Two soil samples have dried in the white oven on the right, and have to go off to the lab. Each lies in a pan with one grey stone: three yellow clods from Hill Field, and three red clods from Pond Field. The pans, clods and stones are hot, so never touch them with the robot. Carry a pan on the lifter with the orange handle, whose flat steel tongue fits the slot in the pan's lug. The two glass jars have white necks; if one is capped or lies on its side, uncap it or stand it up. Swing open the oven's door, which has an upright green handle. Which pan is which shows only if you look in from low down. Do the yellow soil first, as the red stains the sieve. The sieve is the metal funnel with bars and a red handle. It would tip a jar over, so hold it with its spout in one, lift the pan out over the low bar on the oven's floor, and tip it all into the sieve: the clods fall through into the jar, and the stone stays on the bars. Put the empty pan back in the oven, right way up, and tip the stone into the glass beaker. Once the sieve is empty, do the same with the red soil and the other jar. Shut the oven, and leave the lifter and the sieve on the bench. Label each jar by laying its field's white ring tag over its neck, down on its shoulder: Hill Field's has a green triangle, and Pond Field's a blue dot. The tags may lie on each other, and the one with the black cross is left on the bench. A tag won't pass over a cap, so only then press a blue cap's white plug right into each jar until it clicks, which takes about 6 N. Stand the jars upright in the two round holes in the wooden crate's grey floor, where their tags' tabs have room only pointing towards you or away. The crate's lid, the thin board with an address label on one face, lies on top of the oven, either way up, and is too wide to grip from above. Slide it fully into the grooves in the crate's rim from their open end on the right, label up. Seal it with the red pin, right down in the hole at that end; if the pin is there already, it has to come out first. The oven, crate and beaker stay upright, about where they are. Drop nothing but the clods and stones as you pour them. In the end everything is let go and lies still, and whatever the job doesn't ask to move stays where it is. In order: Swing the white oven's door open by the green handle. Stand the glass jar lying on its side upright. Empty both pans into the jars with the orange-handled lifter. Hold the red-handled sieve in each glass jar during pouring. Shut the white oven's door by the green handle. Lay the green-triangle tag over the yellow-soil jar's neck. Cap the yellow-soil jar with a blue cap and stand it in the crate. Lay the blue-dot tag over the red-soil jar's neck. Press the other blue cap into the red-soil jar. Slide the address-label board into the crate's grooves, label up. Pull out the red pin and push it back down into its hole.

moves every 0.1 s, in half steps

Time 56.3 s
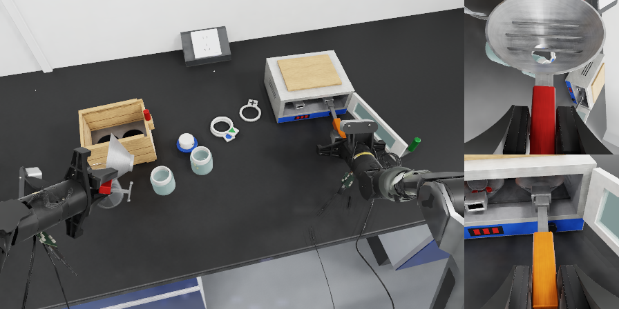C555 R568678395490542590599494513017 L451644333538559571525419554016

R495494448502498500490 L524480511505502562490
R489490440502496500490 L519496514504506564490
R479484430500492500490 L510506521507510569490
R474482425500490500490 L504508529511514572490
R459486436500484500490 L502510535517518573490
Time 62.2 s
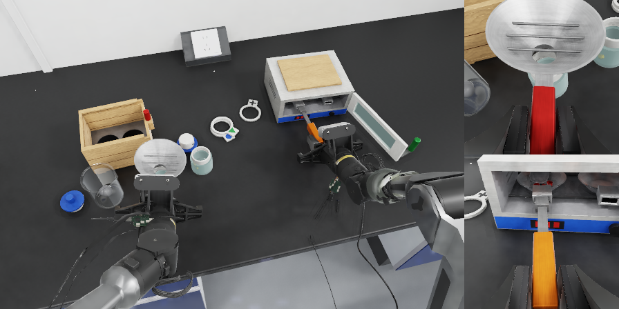C555 R552680393474542587595495531017 L463670337485559579598516507016

R495502513
R495500513
R495500515
R495498515
R497498512
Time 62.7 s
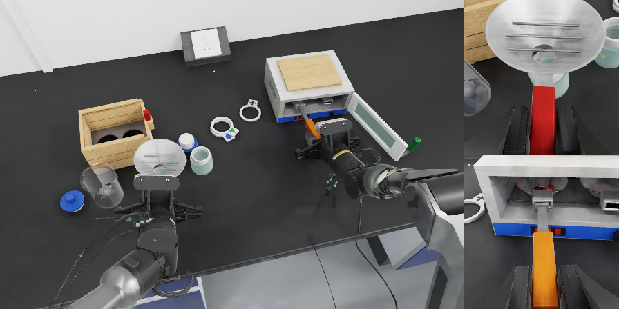C555 R551680396474543587595495531017 L463670337485559579598516507016

R499498506
R500492502502502500490
R500486500504502501490
R498482500506500501490
R500476498508500502490
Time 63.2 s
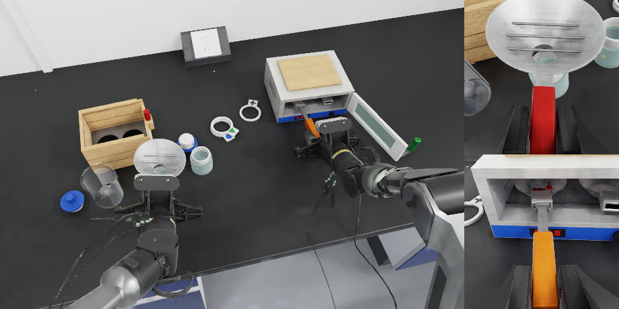C555 R551680397475543587595496530017 L463670337485559579598516507016

R500474498510500500490
R501472496512500501490
R501474496510498500490
R500478498508498500490
R500478498508498500490
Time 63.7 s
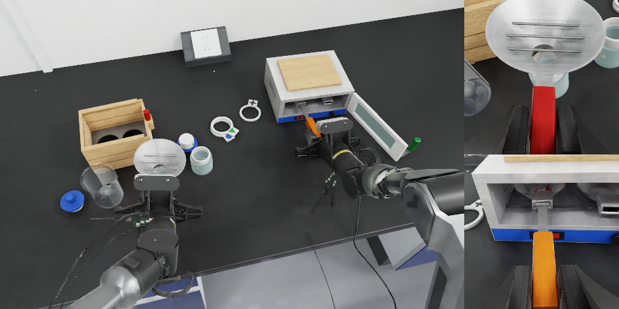C555 R551679397475541588596496529017 L463670337485559579598516507016

R498480498508498500490
R498480498506498499490
R498482500506498499490
R498484502
R498490502
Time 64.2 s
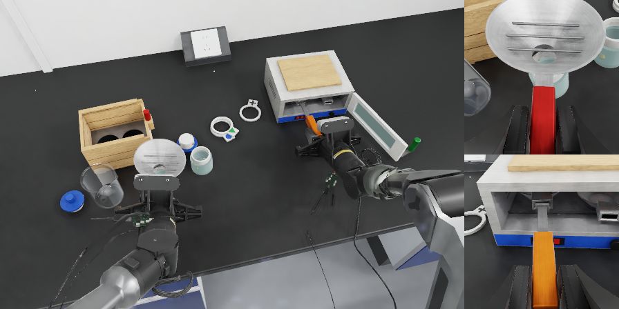C555 R551676396475538589596496529017 L463670337485559579598516507016

R498496500
hold
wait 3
L500504500
L500508500
L500512500
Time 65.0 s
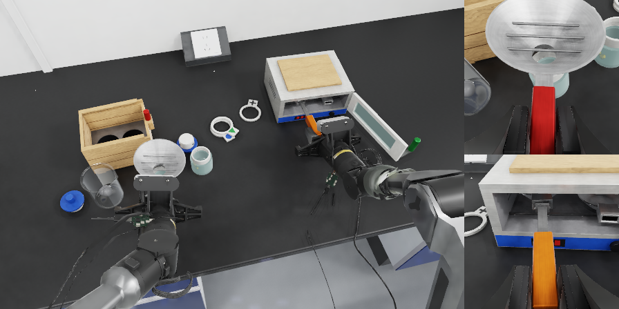C555 R551676396474538589595495530017 L463671337484559579598516507016

L500514500
L498514502500498500490
L493514503
L495514503
L496514501
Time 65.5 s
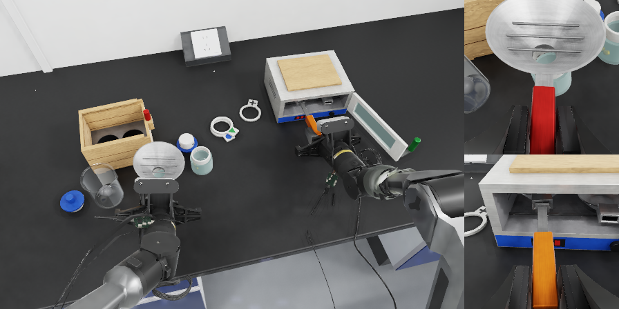C555 R551676396474538589595495530017 L462673337484559579598516508016

L496506501502500492490
L496498501503500484490
L494498501503500478490
L494500499502500474490
L498504498502502474490
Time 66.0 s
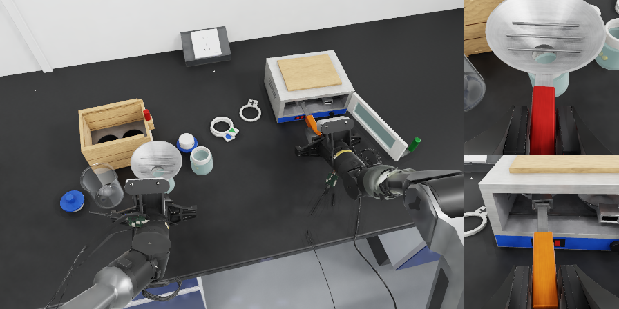C555 R551676396474538589595495530017 L461674338489559580599506509016

L501510496499502475490
L503510495498502483490
L505508495496502489490
L506508493495502493490
L503502497
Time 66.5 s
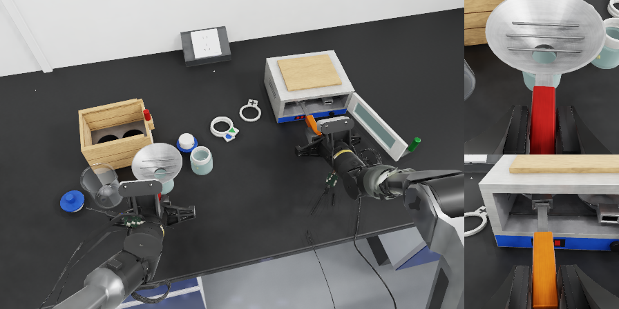C555 R551676396474538589595495530017 L462675337495560580600498508016

hold
hold
hold
hold
hold
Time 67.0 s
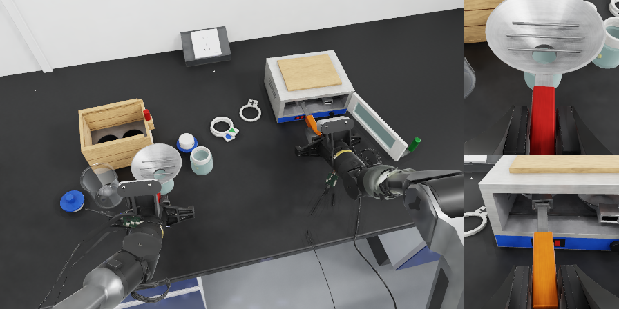C555 R551676396474538589595495530017 L461675337495561579600497508016

hold
hold
hold
hold
R504498480500498498490
R507498461501496496490
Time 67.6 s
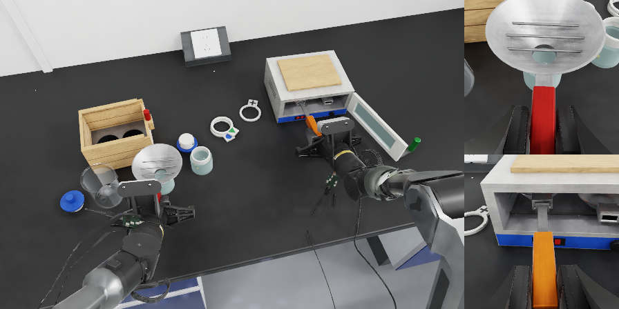C555 R551676394474538589595495530017 L462675337496561579600496508016

R513500439
R519500431
R525502422
R529506416
R529508414
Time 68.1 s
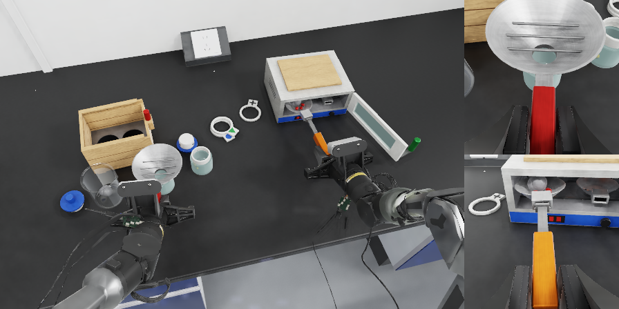C555 R554674380473537589595494532017 L462675337496561579600496508016

R530512412
R503504413496498501490
R478496413494494501490
R451486417494490501490
R434484420494486499490
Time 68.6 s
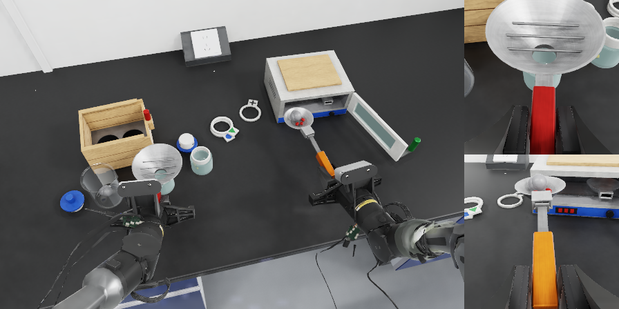C555 R550668360468534588593494536017 L462675337496561579600496508016

R425488424490486498490
R424492426488486497490
R418494433488486497490
R415494440488484497490
R407498449489482495490
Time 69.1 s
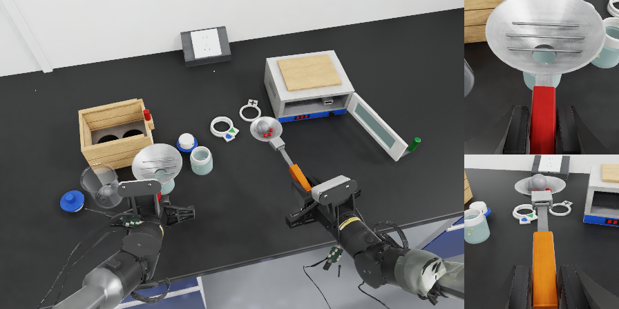C555 R532659345456533584588494548017 L462675337496561579600496508016

R399500457489482494490
R390504470491480494490
R386510479492480492490
R381516492492478492490
R377524500490478490490
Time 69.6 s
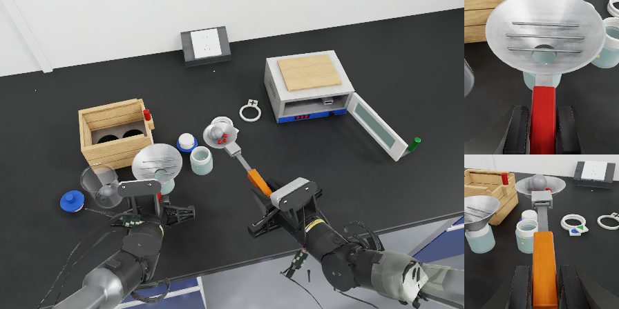C555 R510653340445533577580495559017 L462675337496561579600496508016

R378528506492476488490
R381530509495476487490
R408526510496482491490
R434522512495486493490
R461522508495492493490
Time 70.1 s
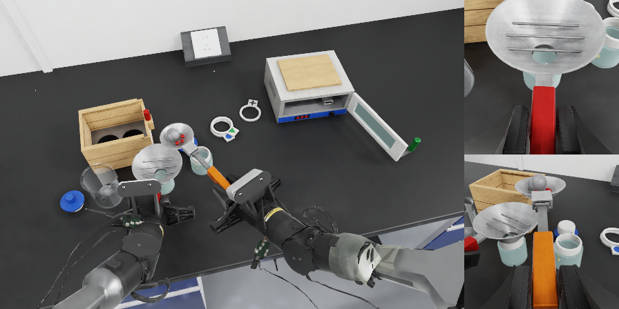C555 R492653341438534570573494568017 L462675337496561579600496508016

R477524503495494493490
R485526501495496493490
R488526499495496495490
R490526500495496495490
R490524500495496495490
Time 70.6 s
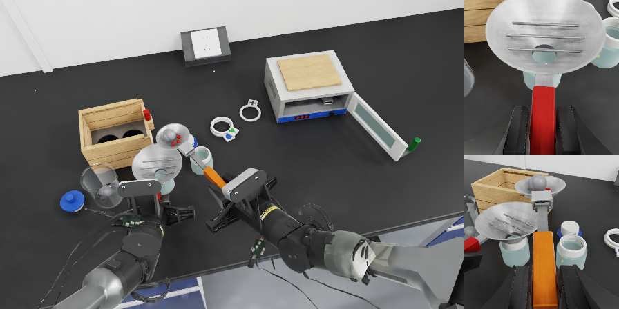C555 R490654342437535570573494569017 L462675337496561579600496508016

R492520500497498495490
R496512501
R498504500
hold
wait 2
R505496503506500491490
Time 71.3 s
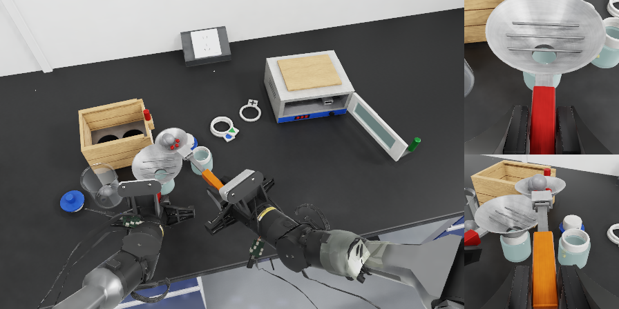C555 R490656342437537569572494569017 L462675337496561579600496508016

R509492504514500481490
R511492505521498472490
R512494503524496466490
R511490505526496465490
R511486506528496465490
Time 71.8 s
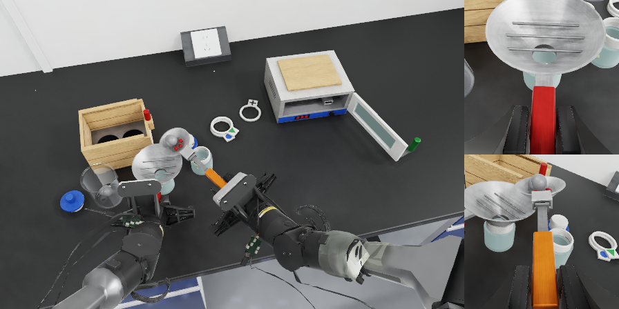C555 R491658343443540572567472568017 L462675337496561579600496508016

R509490506528496465490
R507494506529496463490
R505490505530494466490
R505490505530494464490
R503490505530492466490
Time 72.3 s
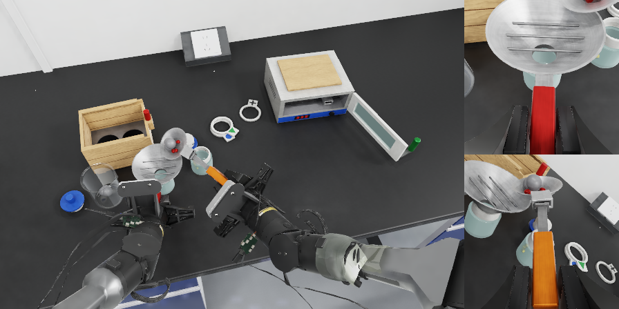C555 R492658343450538578551441562017 L462675337496561579600496508016

R501492504529492463490
R499490504528492465490
R499490504530492466490
R497486503532490466490
R493484503532488464490
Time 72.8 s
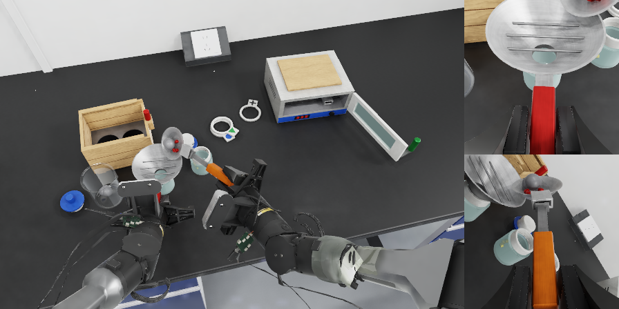C555 R493658344454534582531419550017 L462675337496561579600496508016

R494482501532486464490
R492482500532486464490
R494486499534486467490
R495488497534486467490
R495488497534486467490
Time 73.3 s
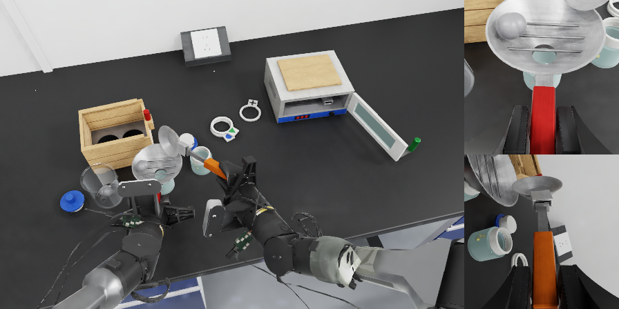C555 R492655345454526585507406533017 L462675337496561579600496508016

R498492498532488466490
R495498495525488471490
R493502492520488476490
R493504492512490484490
R497506493506494489490
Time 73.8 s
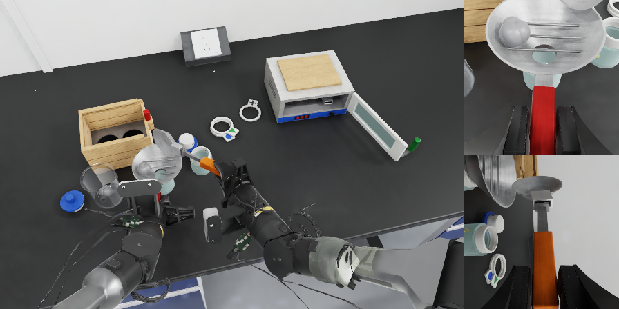C555 R491654345451521585491402519017 L462675337496561579600496508016

R501508494503496495490
R501508496
R501508496
R503508497
R503508497
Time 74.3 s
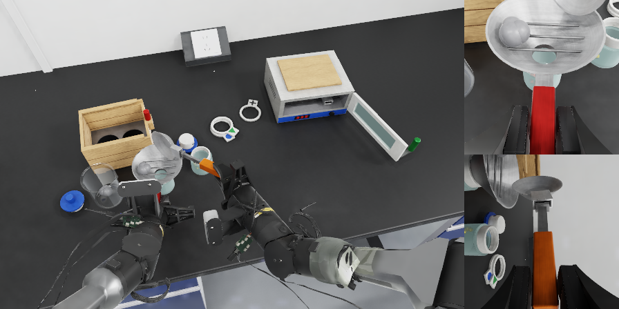C555 R491655345450522584488402518017 L462675337496561579600496508016

R502504498
hold
hold
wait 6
R500496498487504513490
R501494494474508527490
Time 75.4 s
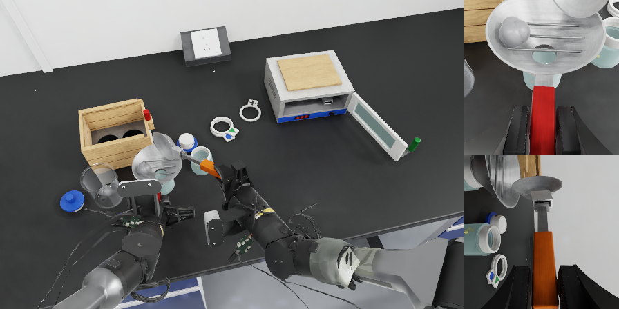C555 R492656344451522584491403521017 L462675337496561579600496508016

R502494492458514540490
R500490492450516550490
R526492493452518553490
R553498493455518554490
R593506496465518550490 L502494502500498498490
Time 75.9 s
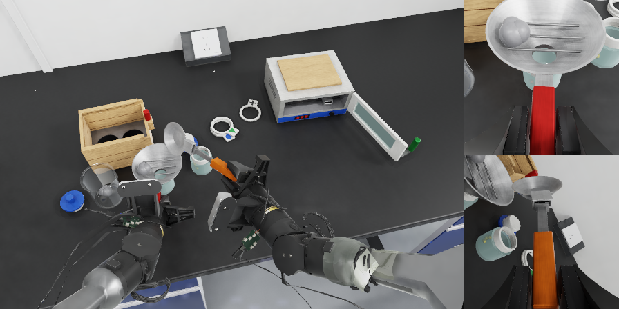C555 R498653344454530584527415546017 L462675337496561579600496508016

R622514502472522545490 L503486505
R630522504476522542490 L503478507
R628524504479520540490 L504470509
R627530509480522543490 L501458506502498498490
R625534517480524545490 L497446503502496498490
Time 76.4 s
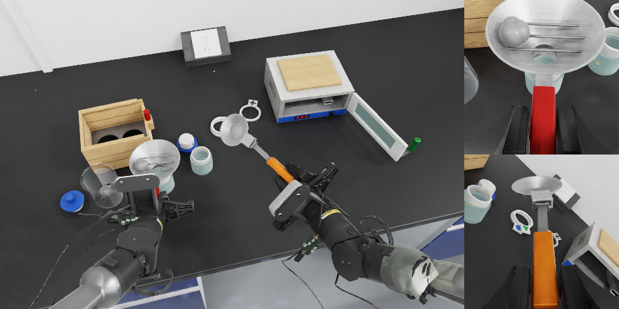C555 R526655346461531587559436550017 L461671338494561579599496511016

R621548529478526546490 L498444498500486490490
R619558538475528550490 L501446494498478481490
R605566554474530552490 L502454492498472473490
R596574566473532556490 L504460491499470469490
R579576569476530552490 L503464495499470467490
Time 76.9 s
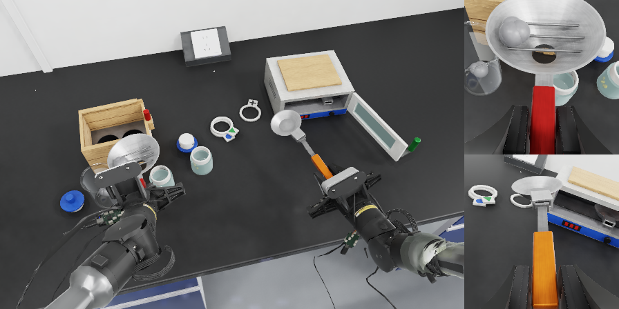C555 R549666357469535588586470542017 L458661336483563575592484535016

R569570570479530549490 L502464498499470465490
R551552558486524538490 L506464501499472465490
R541540546490520528490 L507466504499474465490
R527522528496514518490 L512470509502484472490
R517508518500510508490 L513474513505492477490
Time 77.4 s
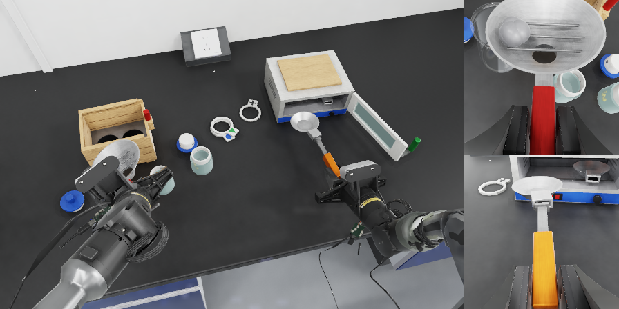C555 R558676365472539588594494533017 L457656333477571567577471557016

R512498513503508503490 L515480518509500486490
R510496512504506501490 L516484522510506492490
R510496512502506500490 L517486524511510496490
R510498510502506500490 L519486525511510496490
R510498508 L519486525511510496490
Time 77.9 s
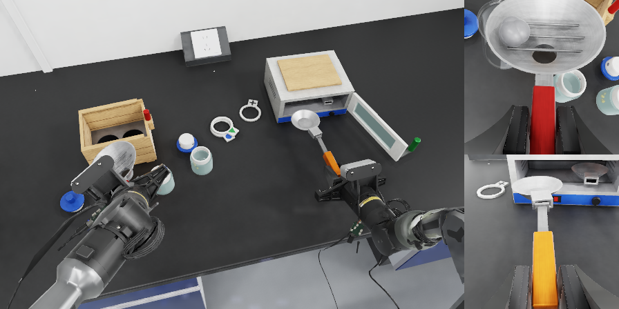C555 R558675367473538589595495531017 L456655332477572565573469560016

R507500506 L519486525511510496490
R505500503 L520488523509510496490
L517492518509510498490
L512496513506508499490
L508500508
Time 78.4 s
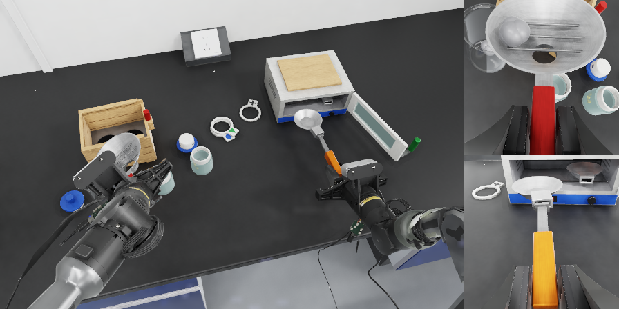C555 R559675367474538589595495530017 L458653335481569570575464556016

L503502503
L500504500
L500506500
L500504500
L500504500
L500504498
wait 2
R491498521496500499490 L496502499501500486490
R485498540492498498490 L492502498503502470490
R481498557490498498490 L486498497503502458490
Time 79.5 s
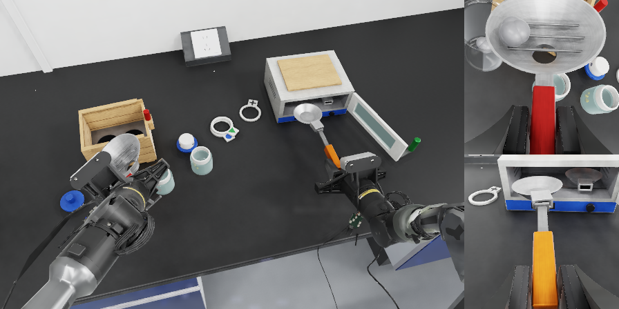C555 R559674372475538589595494529017 L457655335487571569573459555016

R479500559488498497490 L487488495505500450490
R478504561490500500490 L490478498508500446490
R480504561493502503490 L494474501512500447490
R478506563 L496474501511500449490
R478504563499500504490 L498474502509500449490
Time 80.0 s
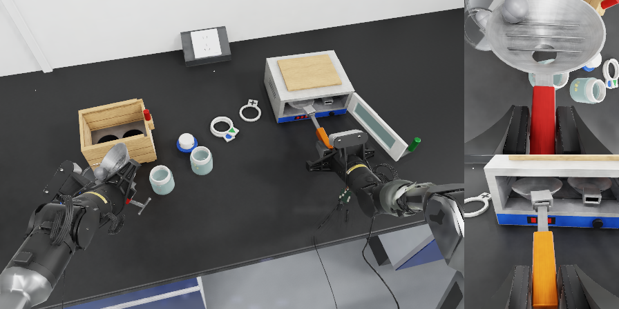C555 R556675386475540588595494529017 L453655333508573568557441557016

R478502561501500504490 L495464503512498447490
R481500559503502505490 L492458507514498446490
R484496544 L487458505510496443490
R488492528 L484458507509496439490
R491494514 L484456507510496437490
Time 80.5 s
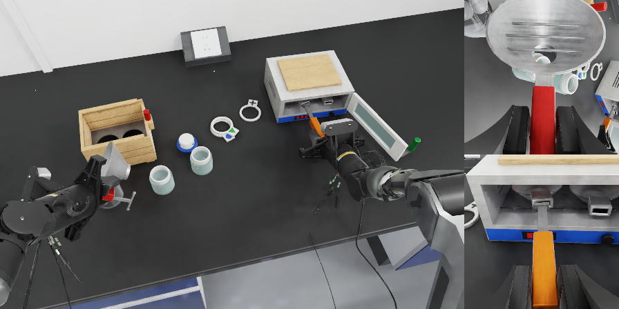C555 R554678396476539589596495529017 L447651333529565570537425555016

R492498507498500502490 L488454508512498437490
R489502502496498499490 L497456505510498443490
R487502501495496497490 L505456503509500449490
R488496499 L516462503507500461490
R490492498 L523468505505500466490
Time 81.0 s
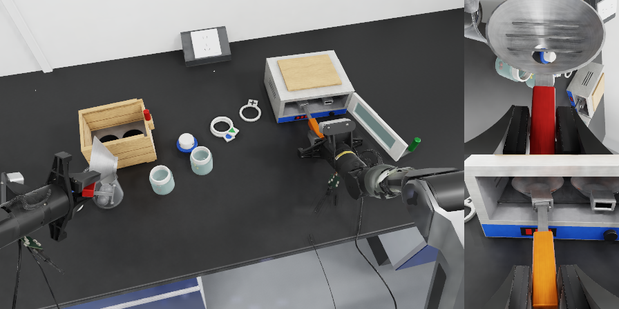C555 R553680397476541588596495529017 L441647333538556574521417552016

R490492498 L527472506504502470490
R491490496 L529472506506502473490
R491490496 L529472506506502473490
R491492496 L529470506506500473490
R493490496 L525474506503500476490
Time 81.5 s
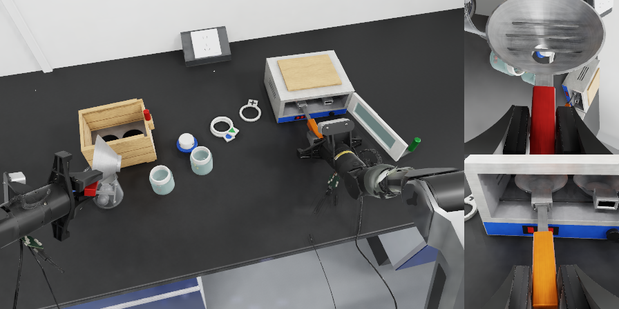C555 R553681397475542587595495530017 L443645333541554573518416552016

R494490499 L517478506504498480490
R496492499 L513482507503498484490
R500492500 L509486506503498488490
R500494500 L505492503502498492490
R500496500 L502496500
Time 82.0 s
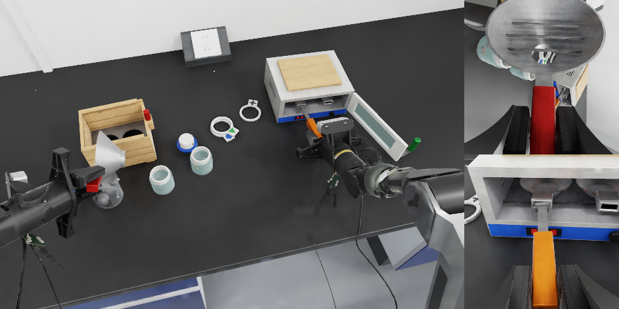C555 R552680397475542587595495530017 L445643334544550575511414550016

hold
hold
hold
R509494488503502503490 L512492501500500520490
R516490473 L524482503501500541490
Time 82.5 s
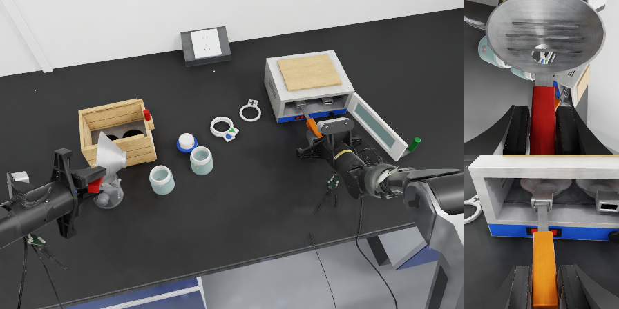C555 R552679396475542587595495530017 L446644334543553573514416552016

R519492461 L531474507504498556490
R519496459 L528462512507496563490
R516504454 L465464537520494566490
R513510450498504502490 L405468561531494566490
R503532447494502499490 L360470580540500568490
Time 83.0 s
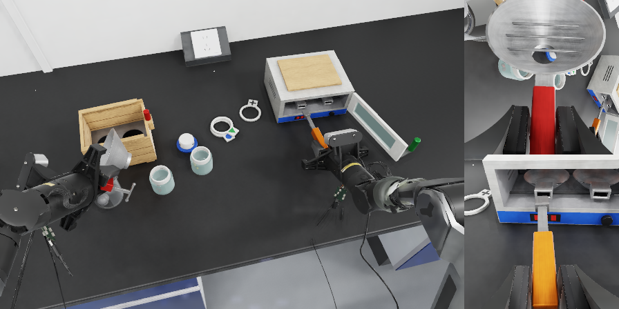C555 R554678386475542587595496530017 L447645335527565572547426549016

R497550450488498497490 L339474590542502569490
R494560464491498496490 L331488590537506572490
R496562479493498496490 L329496587533506575490
R498548489495498497490 L334512582526508575490
R504536491 L338524577521508574490
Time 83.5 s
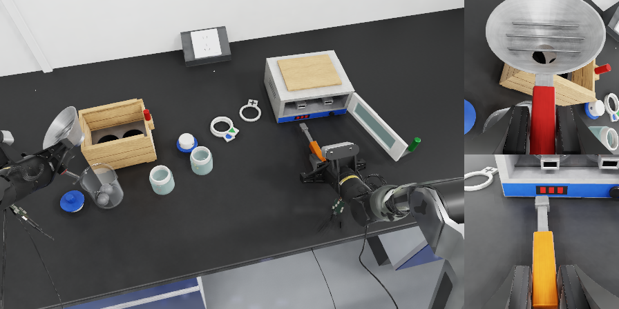C555 R553685382474545585595496531017 L417654350512561578577444531016

R504526493 L343534570517508571490
R504524493 L349540565513510570490
R504524493 L354544560510510568490
R506524493 L360546557508510567490
R504520493 L376536551507508561490
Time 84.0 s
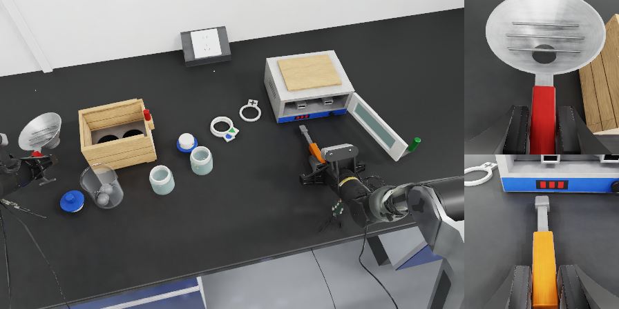C555 R553687381474546585595496531017 L392675362502563578595474519016

R501512494 L392524544506508555490
R501506496 L415504533507506544490
L433488524508506537490
L451464516510502529490
L463448512511498523490
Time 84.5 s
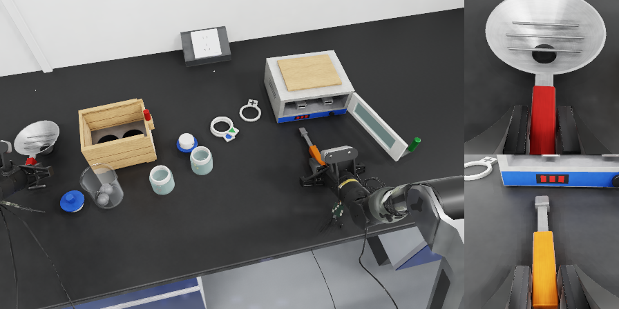C555 R553688381474547585595496531017 L381686366499563577599489511016

L470446508510496519490
L472446506508494518490
L472444506508494518490
L472444506509494516490
L478448505509496514490
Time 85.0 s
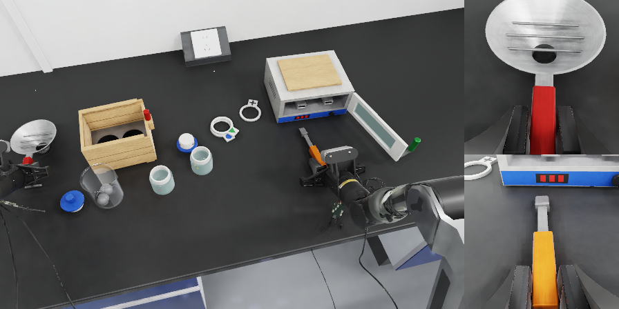C555 R553688381474547585595496531017 L379685366495563578599493512016

L487454505508498510490
L491466502505498507490
L496480501
L498494500
hold
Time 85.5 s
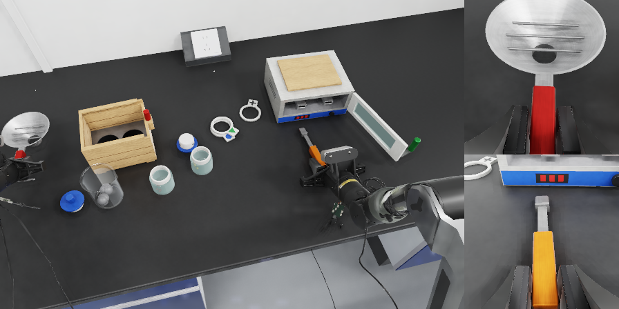C555 R553688381474547585595496531017 L377680367492560579599496513016

hold
hold
R500500500500500500517 L500522500
R500500502500500500517 L502542498
R500500500500500500512 L500550500
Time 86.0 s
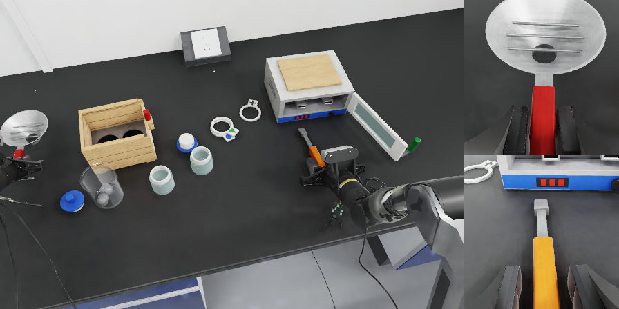C555 R553687381474545585595496531032 L376680368491559581599498513016

R500504498 L502560498
R500506498 L505554497495502495490
R500504498 L507540495495504495490
R506468499497500495500 L510528494495504495490
R512432501498500491500 L511524494497504495490
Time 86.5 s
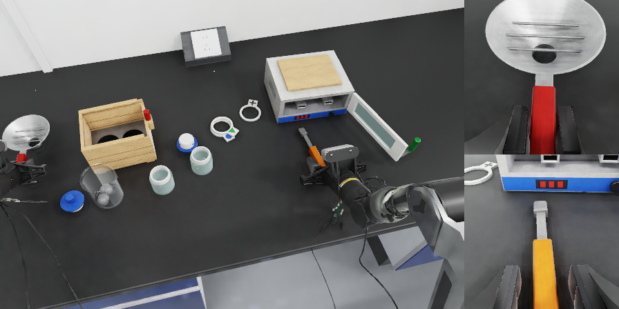C555 R554685381474546585595495531033 L376684368490559580599498514016

R539400498498506481500 L511524496497504495490
R568386499498512471500 L511524494497504495490
R593388496494516464500 L511522496495502495490
R606392493490518463500 L509516496
R617404489481516467500 L507508497
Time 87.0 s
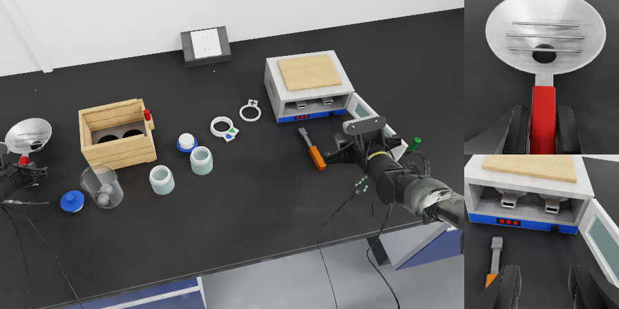C555 R566663381489549586594478524033 L376687367491560580599497514016

R621414488472512469500 L506504499
R624452486462506477500 L504502501
R589482487466498486500
R591502485458490495500
R603526486450482505500
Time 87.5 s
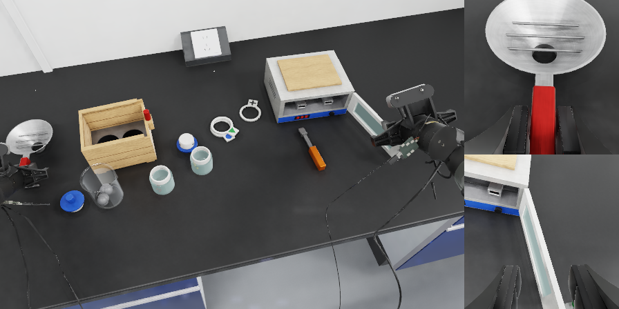C555 R588651381501564577591468526033 L377687367491560579599497514016

R622552486442474514500
R602574482447468525500
R578580478456464531500
R545568481470468532500
R522552484481472531500
